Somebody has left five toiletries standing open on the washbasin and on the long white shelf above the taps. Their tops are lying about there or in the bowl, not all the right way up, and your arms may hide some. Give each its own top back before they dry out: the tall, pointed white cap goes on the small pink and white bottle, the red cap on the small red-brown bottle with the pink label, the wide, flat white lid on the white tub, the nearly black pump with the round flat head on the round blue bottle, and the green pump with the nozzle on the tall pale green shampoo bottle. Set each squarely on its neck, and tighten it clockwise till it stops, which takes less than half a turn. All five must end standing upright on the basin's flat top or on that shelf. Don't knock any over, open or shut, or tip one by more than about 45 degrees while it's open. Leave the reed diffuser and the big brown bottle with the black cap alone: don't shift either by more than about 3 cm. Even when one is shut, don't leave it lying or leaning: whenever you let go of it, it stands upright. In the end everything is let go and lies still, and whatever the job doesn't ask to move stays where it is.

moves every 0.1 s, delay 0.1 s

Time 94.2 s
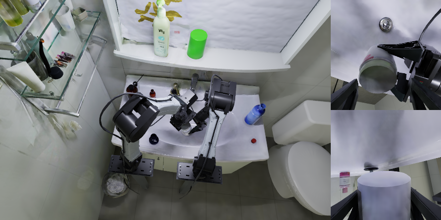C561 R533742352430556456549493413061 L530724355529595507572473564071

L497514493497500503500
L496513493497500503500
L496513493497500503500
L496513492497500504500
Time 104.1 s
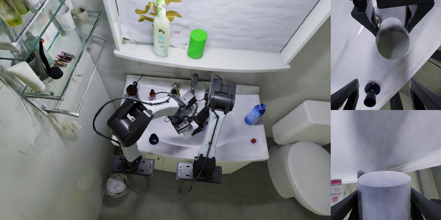C561 R538745351440563450559493420061 L523720351513599506546499411070

R547482463498455506490 L485501558521528518500
R558482462495446505490 L482517563521533526500
R564483461491440504490 L480530565520535532500
R568484465486436504490 L481535567518536535506
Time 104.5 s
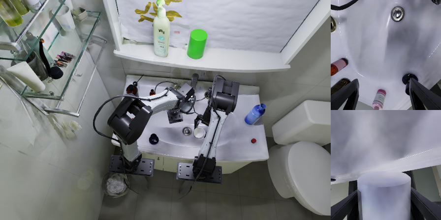C561 R554743344469567433587493452061 L515718365495597523514523404070

R571485469482435503490 L484533570518537535506
R572488475478437503490 L486530572516535536506
R573490480475438502490 L487529573515533537500
R570498482474445502490 L486530569512530538500
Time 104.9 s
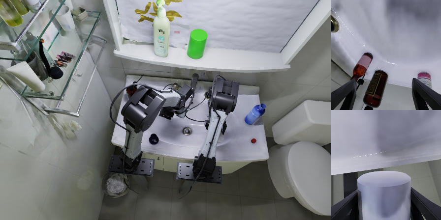C561 R577741338519559421598487513061 L504728380467586540463527411077

R569505484474451501490 L485531565511527538500
R558512484476462501490 L485532554508521533500
R547517483478471501490 L487533546505515528500
R529518487483481502490 L494526535505509517500
